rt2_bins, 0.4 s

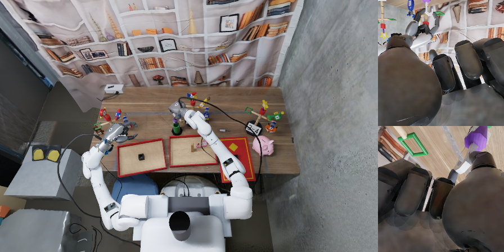R 618 90 214, 18 9 -98, -90 -40 -20, 29, tips -37 -146 233, -36 -183 233, -9 -140 134, 11 -142 126, 27 -153 114. L 448 299 328, 26 -77 -58, 92 2 39, 36, tips -42 146 228, -41 191 229, -13 148 138, 9 151 137, 24 157 120. Camera -110 -33 1416, 47 2 -88, 0 -100 -2

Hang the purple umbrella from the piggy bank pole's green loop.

0 128 128 133 128 128 128 255 128 128 128 128 128 128 128 128 128 128 128 128 128 128 128 128 128 128 128 128 128 149 128 128 128 128 128 128 128 128 128 128 128 128 128 128 128
